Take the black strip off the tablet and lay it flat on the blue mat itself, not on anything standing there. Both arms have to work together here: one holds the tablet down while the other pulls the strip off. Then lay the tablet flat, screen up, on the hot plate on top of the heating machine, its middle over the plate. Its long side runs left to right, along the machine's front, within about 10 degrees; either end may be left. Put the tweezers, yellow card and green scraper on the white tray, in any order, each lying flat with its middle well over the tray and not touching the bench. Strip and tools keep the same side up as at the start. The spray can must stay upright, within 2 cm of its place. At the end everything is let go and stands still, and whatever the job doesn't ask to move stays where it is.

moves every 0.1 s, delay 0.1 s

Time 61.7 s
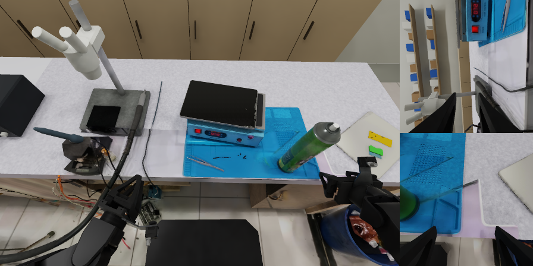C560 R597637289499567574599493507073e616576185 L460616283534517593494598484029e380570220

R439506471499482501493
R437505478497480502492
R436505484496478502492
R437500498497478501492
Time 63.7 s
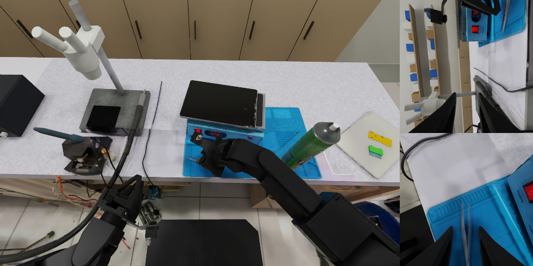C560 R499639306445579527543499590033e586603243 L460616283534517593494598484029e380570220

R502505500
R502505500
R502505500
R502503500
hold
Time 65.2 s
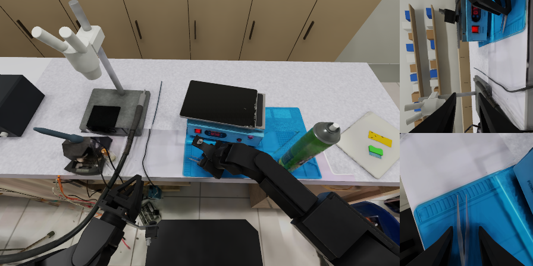C560 R500646307445579528544499590033e586603243 L460616283534517593494598484029e380570220

R499505497
R499505497
R499505497
R499505497
R499505497
R499505497
R499505497499501500495
R499505497499501500495
R500505496498500499490
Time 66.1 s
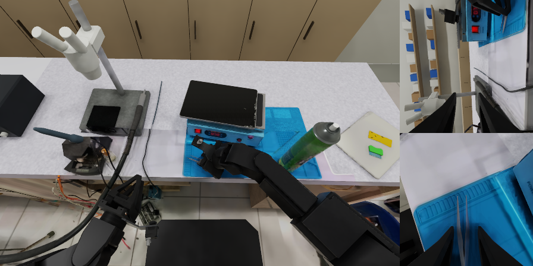C560 R500646307445579528544499590028e585603243 L460616283534517593494598484029e380570220

R501503498499500499490
R501503499499501500490
R502504499499501500490
R503503499499501499492
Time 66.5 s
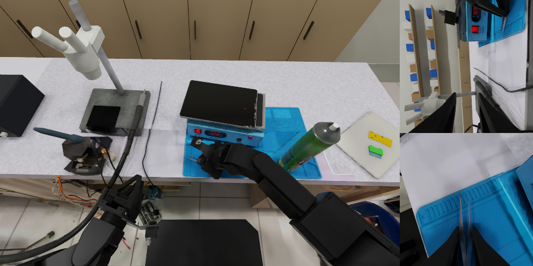C560 R499646307445579528544499590015e585603243 L460616283534517593494598484029e380570220

R503503500499501499493
R503503500499501499495
R503503500499501500495
R503503500499501500505
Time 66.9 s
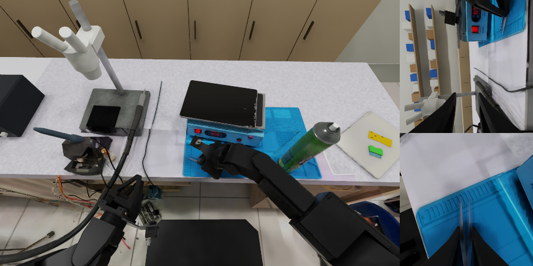C560 R499646307445579527544499590015e585603243 L460616283534517593494598484029e380570220

R503503500
R503503500
R503503500
R503503500
R503503500
R503503500
R503503499
R503490499
R503477500
R518470492501505501500
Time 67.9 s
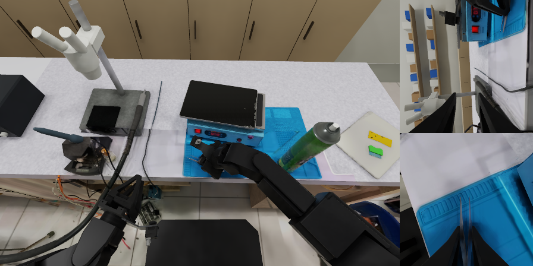C560 R500645306447581525545501590015e587603241 L460616283534517593494598484029e380570220

R535469485503509502500
R553483471501512502500
R558491468500513501500
R557490469500513501500
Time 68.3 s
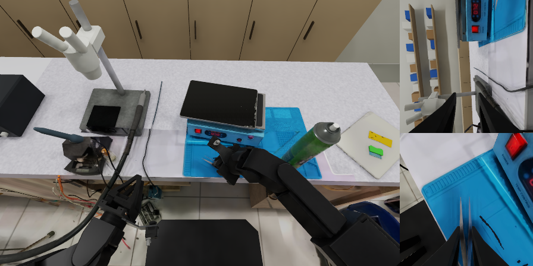C560 R517639298452581534559501581015e596600228 L460616283534517593494598484029e380570220

R555489472501513502500
R556490472501513501500
R557493470500513500500
R557492471500513500500
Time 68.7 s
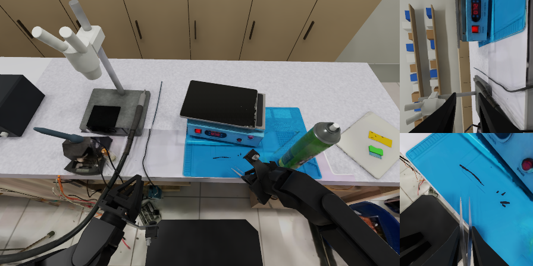C560 R537638289458580542572501570015e608592210 L460616283534517593494598484029e380570220

R557493472500514500500
R558494474500515499500
R558496474500516499500
R558497478500518498500
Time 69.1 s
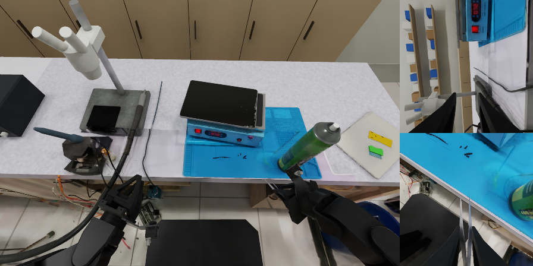C560 R563638278470581551587501549015e617578191 L460616283534517593494598484029e380570220

R560498481499520497500
R558496498500519498500
R560496513501519498500e499494491
R560495529502518497500e500504505
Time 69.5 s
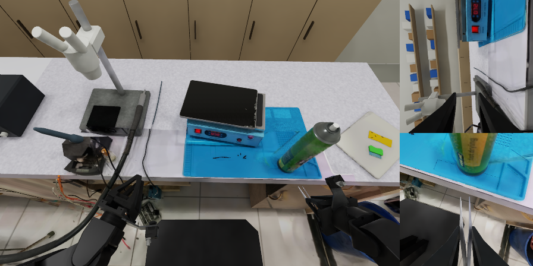C560 R586639275487582556597500524015e619570183 L460616283534517593494598484029e380570220

R557493538502517498500
R551490546503515499500
R551489546503514499500
R551489547503514499500
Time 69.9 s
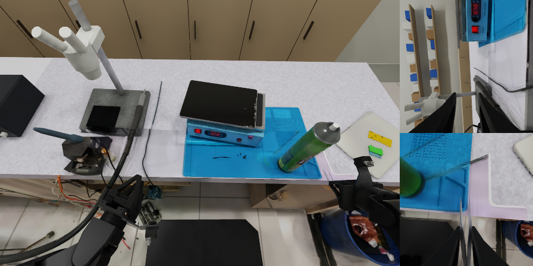C560 R606638289500582557600499501015e619574190 L460616283534517593494598484029e380570220

R551489548503514499500
R548489550503513500500
R549489549503513500500
R549490549502513499500
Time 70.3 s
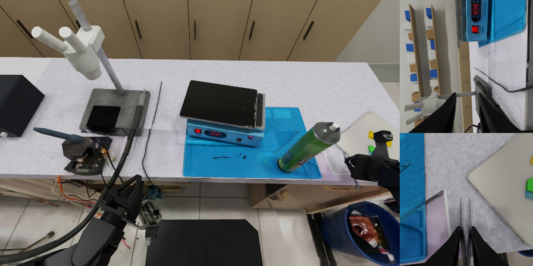C560 R624635308511580558598499483015e621579204 L460616283534517593494598484029e380570220

R548493547502513500500
R546496546502512500500
R546499544501513500500
R535508532500509500500
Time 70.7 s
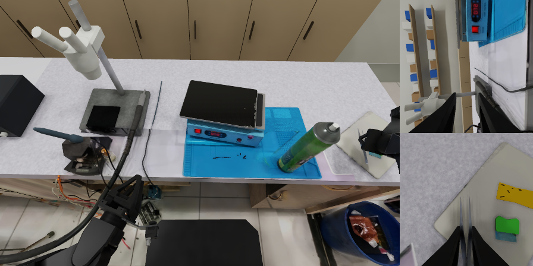C560 R642634325521579557594500465015e621581220 L460616283534517593494598484029e379570220

R524514521501506500500
R511521505499503500500e493507514
R502522499
R495515503
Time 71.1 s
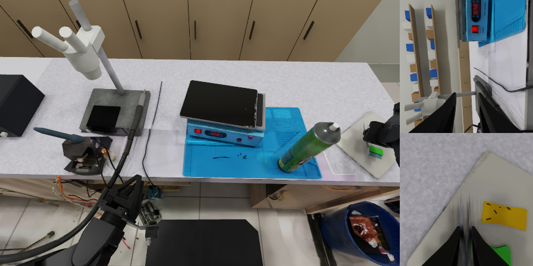C560 R648641329525580555592498461015e621582230 L460616283534517593494598484029e380570220

R499506505
R501499505
R499497505
R498496505
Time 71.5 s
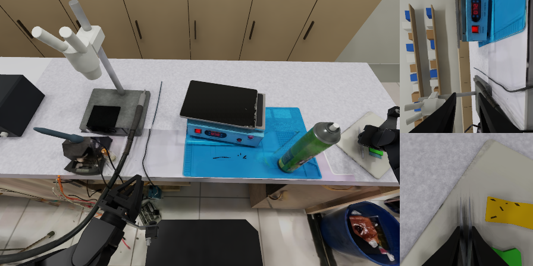C560 R649644329525580555591499460015e619584231 L460616283534517593494598484029e380570220

R498495505
R498495505
R498495505
R498495505
R499497503
R499498501
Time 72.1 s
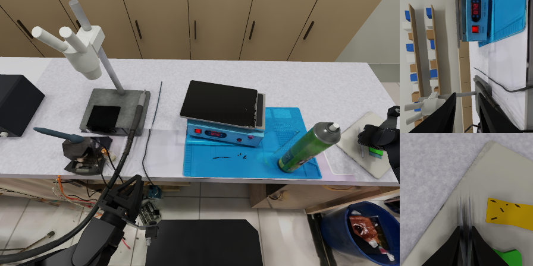C560 R649644330525580555592499460015e619584231 L460616283534517593494598484029e380570220

hold
hold
hold
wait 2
R500501499500500500518
